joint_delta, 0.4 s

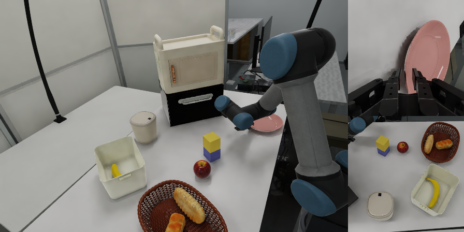R joints -214 -61 119 -153 -133 -6, 416 -325 41, -34 -60 -73, -37 -63 68, 20. Camera 170 690 758, 51 -68 -53, -83 -55 -10

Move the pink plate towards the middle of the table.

R495507502488502494501
